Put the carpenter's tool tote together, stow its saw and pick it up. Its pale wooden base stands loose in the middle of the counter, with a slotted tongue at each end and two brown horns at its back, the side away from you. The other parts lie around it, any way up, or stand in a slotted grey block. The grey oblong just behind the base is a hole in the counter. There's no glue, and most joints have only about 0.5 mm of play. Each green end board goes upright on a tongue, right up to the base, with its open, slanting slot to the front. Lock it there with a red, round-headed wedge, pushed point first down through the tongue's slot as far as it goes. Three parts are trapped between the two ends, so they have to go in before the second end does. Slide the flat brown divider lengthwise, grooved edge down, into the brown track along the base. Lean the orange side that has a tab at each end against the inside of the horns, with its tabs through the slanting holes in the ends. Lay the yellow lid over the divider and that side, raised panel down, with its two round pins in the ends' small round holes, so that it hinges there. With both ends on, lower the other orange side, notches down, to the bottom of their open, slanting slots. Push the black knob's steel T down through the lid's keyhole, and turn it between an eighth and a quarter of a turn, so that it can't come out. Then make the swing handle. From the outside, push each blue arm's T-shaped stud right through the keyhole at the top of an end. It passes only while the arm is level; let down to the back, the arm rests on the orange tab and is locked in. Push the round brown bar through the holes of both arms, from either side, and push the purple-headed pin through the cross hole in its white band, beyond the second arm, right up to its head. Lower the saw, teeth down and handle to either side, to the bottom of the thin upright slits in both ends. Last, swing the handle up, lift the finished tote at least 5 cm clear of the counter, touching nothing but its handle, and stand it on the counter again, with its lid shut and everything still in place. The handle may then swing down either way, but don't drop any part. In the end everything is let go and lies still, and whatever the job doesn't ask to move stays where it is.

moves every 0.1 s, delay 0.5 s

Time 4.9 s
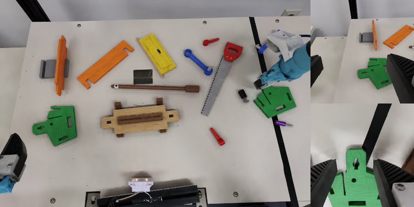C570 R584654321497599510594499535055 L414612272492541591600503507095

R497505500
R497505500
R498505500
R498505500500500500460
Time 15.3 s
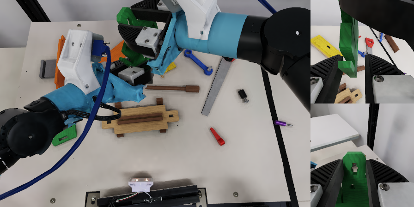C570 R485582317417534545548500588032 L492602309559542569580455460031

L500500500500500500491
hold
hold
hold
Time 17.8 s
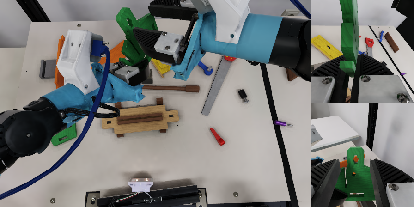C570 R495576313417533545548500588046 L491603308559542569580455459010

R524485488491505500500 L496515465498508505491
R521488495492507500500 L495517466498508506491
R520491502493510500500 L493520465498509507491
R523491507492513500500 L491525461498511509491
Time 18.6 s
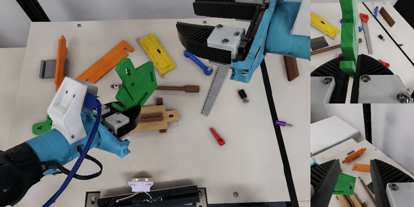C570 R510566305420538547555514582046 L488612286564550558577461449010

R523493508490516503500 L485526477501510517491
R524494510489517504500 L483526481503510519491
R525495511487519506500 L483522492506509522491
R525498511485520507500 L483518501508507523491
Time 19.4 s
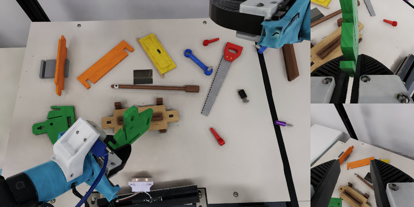C570 R523563310434546560575532558046 L481627270558567546572483433010

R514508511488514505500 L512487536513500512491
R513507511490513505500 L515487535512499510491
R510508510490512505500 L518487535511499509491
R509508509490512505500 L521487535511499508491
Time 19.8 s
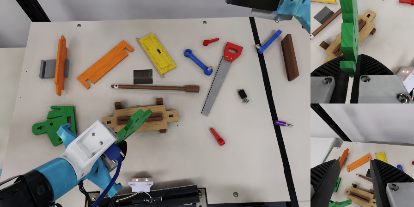C570 R529563312443551564581547535046 L478629275543574552569510428010

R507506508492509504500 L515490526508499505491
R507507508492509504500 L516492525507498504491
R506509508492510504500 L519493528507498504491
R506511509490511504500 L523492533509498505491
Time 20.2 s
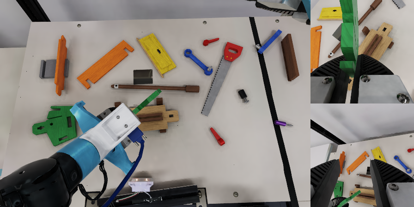C570 R533565314449556565582556515046 L483625287534571562565529430010

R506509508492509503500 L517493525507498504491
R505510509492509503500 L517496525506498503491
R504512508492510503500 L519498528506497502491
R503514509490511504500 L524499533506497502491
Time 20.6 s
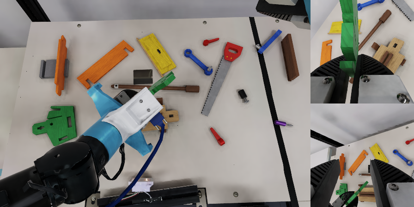C570 R534568315453560564579561501046 L490622297531566568564539434010

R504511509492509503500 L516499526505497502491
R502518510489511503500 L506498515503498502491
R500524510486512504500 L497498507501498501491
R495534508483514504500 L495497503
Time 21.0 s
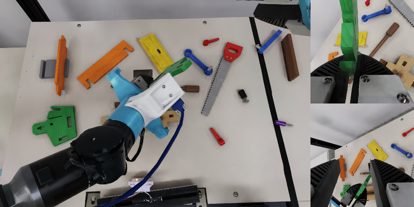C570 R535571316456564562576564488046 L498621306528562573562546437010

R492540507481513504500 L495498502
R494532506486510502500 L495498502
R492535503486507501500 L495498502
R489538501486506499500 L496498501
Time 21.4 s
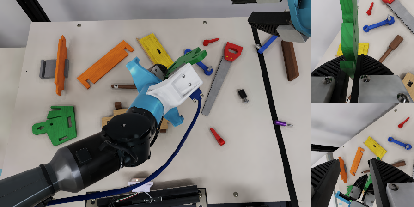C570 R535576318459570559571565472046 L505621313528559576561550439010

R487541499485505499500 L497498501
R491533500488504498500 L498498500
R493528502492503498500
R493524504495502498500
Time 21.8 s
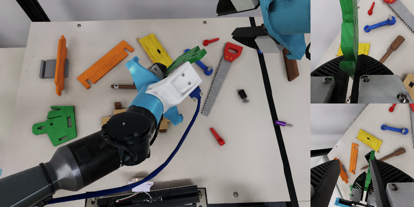C570 R531586318462578550563561453046 L505621313528559576562550439010

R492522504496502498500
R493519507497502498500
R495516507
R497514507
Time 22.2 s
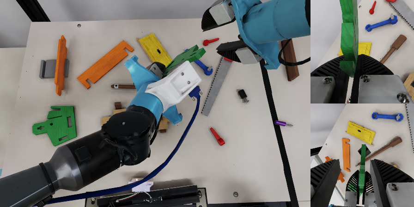C570 R527596317463584540561554442046 L504621314526559576561551440010

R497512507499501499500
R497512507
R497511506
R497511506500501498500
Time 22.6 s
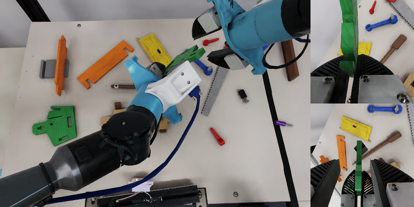C570 R523602317464586535561550439046 L504621314526559576562551440010

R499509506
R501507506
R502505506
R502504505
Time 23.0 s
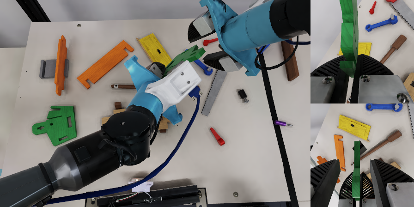C570 R522605317464587533562549438046 L504621314526559576562551440010

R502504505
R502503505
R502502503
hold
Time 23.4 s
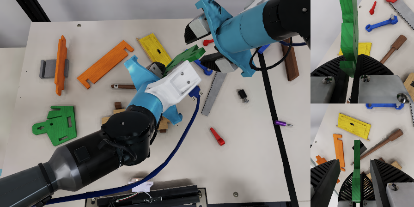C570 R520607317464587533562549438046 L504621314526559576562550440010

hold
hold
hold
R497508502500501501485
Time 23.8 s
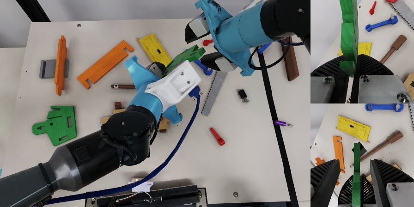C570 R521608318465588533562548438046 L504621314526559576562550440010

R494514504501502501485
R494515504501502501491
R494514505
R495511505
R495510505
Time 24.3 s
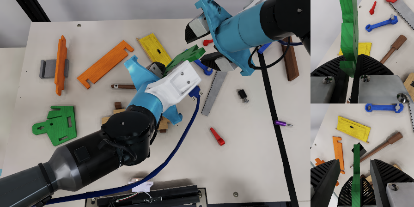C570 R521608319466588534562548438043 L504621314526559576562550440010

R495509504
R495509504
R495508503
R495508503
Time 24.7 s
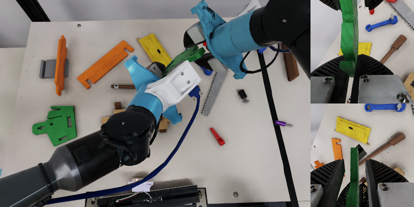C570 R519613320466587535560549437032 L504621314526559576562550440010

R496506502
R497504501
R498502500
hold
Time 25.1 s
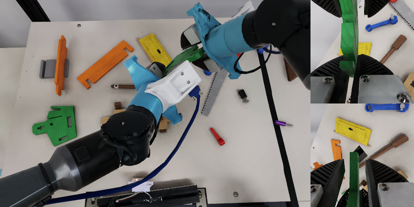C570 R518616322466587535560549437032 L504621314526559576562550440010

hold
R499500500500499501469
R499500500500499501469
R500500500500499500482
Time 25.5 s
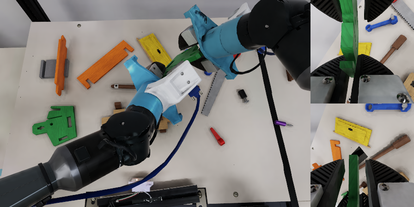C570 R517617322466587535560549437032 L504621314526559576562550440010

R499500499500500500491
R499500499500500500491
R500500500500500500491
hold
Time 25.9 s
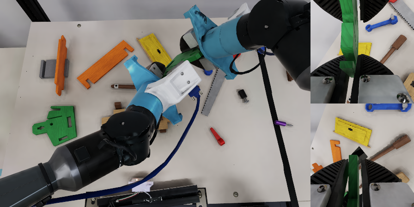C570 R517618322466587535560549437014 L504621314526559576562550440010

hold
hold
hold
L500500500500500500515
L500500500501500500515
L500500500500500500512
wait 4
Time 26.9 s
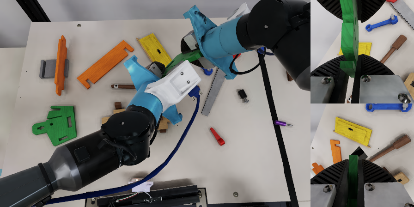C570 R517618322466587535561549437010 L504620314526559576562550440017

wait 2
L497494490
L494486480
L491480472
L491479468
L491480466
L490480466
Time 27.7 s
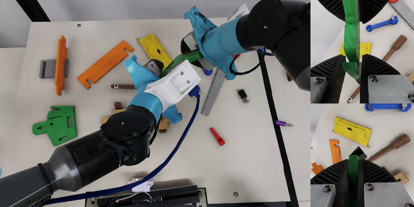C570 R517618322466587535561549437010 L504620314526559577562550440023

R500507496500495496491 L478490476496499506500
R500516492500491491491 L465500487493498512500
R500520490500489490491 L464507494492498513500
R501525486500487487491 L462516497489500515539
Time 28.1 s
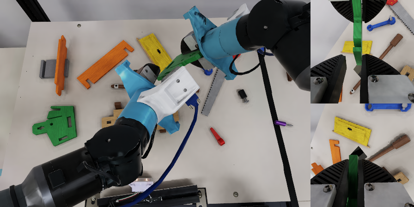C570 R517618322466587535561549437010 L501613306527558577563551441023

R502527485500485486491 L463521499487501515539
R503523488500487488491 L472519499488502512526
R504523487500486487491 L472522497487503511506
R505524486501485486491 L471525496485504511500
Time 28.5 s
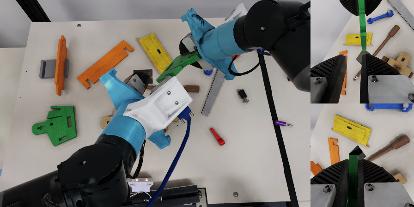C570 R516619321467588534565547441010 L494608299522562575560552439023

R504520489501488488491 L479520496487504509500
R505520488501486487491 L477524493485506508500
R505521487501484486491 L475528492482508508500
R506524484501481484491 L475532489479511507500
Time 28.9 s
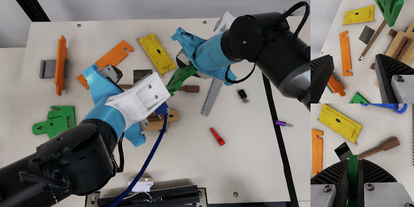C570 R517626317474592530579538451010 L482614299511574567552553433062

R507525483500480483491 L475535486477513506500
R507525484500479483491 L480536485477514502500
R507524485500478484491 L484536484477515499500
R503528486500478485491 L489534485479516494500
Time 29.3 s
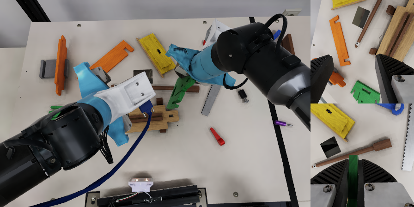C570 R517631313481594528589528464010 L474621298506584554544547423062

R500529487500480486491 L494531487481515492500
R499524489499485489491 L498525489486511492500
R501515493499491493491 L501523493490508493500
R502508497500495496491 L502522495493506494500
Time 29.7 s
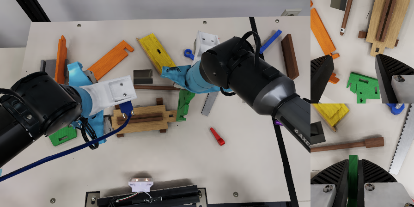C570 R519638308491596526598513485010 L465629294508594533531529410062

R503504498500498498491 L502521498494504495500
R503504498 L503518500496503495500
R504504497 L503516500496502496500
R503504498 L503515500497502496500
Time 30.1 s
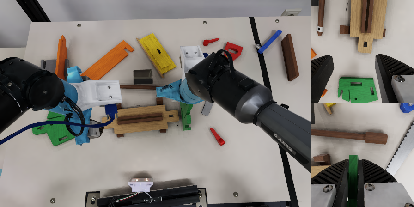C570 R518645305498597525600501504010 L462637291518597514519510402062

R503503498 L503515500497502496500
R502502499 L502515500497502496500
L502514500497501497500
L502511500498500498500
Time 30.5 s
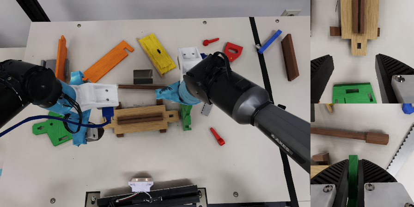C570 R518645305499597525600499506010 L462642290524597507515504401062

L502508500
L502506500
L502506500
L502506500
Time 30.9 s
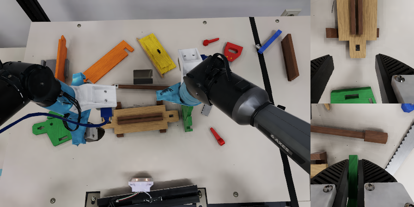C570 R519646304500597525600498507010 L462645290528596504512501401062

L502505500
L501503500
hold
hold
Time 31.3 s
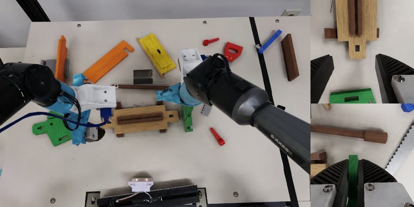C570 R519646304500597525600498507010 L463646290529596503512500401062

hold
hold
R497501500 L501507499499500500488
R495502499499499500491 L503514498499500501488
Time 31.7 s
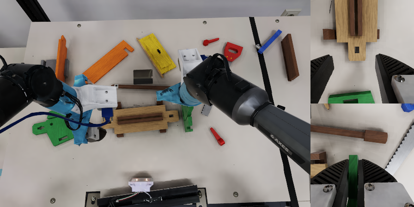C570 R519646304500597525600498507010 L463647290529596503512499401062

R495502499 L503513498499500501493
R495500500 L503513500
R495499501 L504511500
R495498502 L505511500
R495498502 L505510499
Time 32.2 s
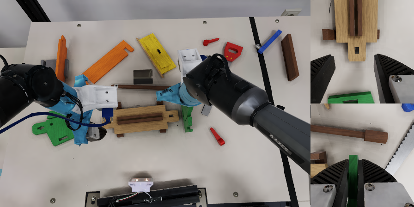C570 R519647304500597524600498508010 L463648289529596502513499401055

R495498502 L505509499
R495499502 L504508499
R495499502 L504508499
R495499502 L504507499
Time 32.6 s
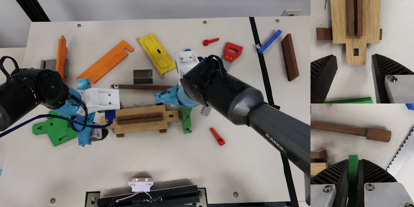C570 R518648303501597523600497509010 L463653290528596502514498401051

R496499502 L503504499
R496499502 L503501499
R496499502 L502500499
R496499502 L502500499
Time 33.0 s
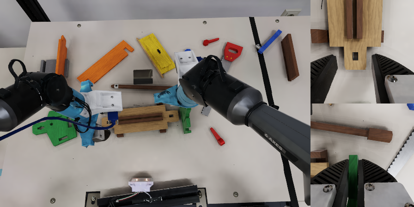C570 R518648303500597523600497509010 L464656290528596502514498401051

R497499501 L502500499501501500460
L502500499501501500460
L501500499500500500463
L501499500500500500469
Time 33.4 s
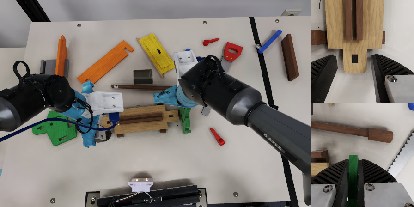C570 R517648304500597524600497510010 L464657290528596502514498401051

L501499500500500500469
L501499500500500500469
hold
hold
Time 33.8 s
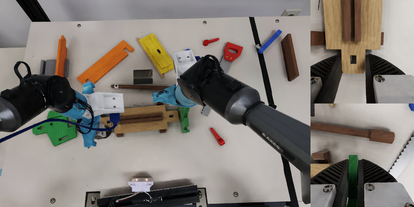C570 R517648304500597524600498509010 L465658289528596502513498401032

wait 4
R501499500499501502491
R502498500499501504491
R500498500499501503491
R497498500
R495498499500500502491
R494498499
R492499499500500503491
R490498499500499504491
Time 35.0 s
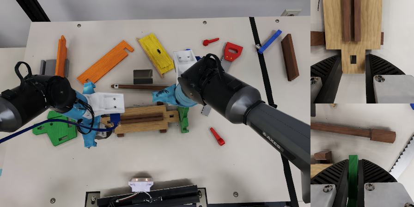C570 R516648304499597523600500508010 L465658289528596502513498401032

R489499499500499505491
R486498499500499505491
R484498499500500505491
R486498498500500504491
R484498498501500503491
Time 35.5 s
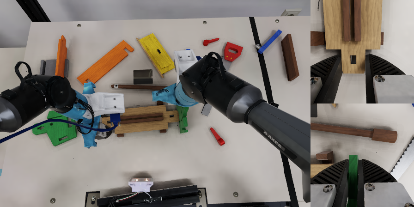C570 R516648304497597522600501507010 L465658289528596502513498401032

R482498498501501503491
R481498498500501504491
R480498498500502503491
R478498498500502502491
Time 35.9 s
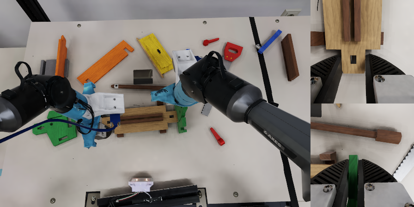C570 R515648304495597522600503509010 L465658289528596502512498401032

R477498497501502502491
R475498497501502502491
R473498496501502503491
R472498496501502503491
